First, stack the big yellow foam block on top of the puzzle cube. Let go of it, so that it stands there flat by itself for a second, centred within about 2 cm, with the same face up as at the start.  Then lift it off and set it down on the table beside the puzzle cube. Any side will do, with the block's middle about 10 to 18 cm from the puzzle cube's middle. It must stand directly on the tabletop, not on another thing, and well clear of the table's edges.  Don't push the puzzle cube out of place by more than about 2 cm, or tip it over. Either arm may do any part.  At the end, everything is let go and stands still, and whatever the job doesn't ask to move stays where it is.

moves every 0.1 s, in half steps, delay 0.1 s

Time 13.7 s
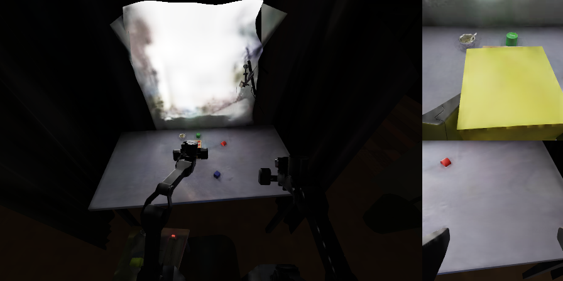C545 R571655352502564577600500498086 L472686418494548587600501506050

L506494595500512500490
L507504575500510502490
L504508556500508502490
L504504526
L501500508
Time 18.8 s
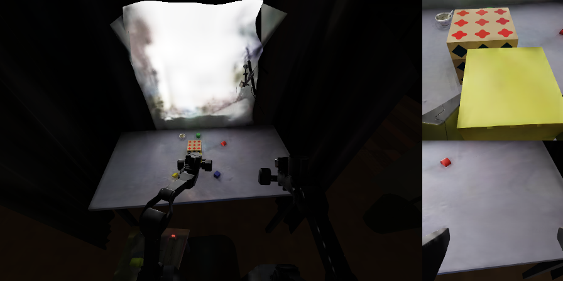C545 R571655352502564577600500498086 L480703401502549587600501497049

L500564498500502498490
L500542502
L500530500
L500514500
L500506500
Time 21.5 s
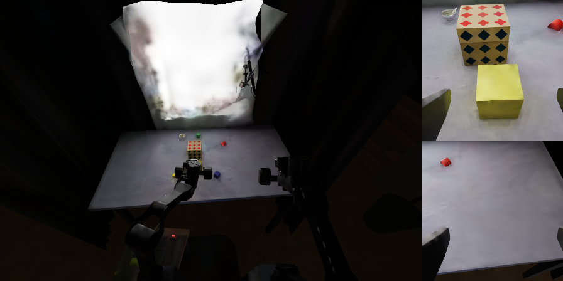C545 R571655352502564577600500498086 L479693386503549587600500496086

hold
hold
hold
hold
hold
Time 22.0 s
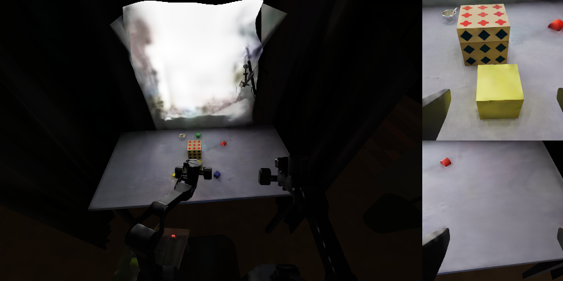C545 R571655352502564577600500498086 L479693386503549587600500497086

hold
hold
hold
hold
hold
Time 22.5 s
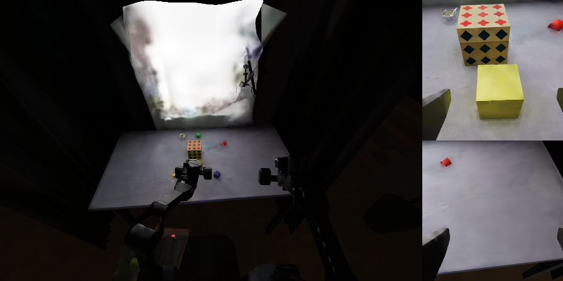C545 R571655352502564577600500498086 L479693386503549587600500497086

done
